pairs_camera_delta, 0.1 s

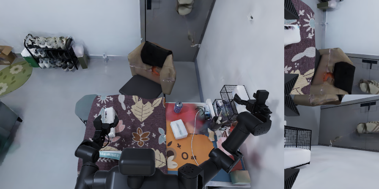R 667 -5 1104, 7 -48 88, 100 -3 -9, 106. L -244 149 1240, 8 -55 83, 100 1 -9, 108. Camera 1321, -1 -55 -83

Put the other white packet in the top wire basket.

R: position x=+0 y=+0 z=+0 rotation rx=+0.0 ry=+0.1 rz=+0.0 grip=-1 | L: position x=+1 y=+30 z=+19 rotation rx=-5.5 ry=-1.2 rz=-2.1
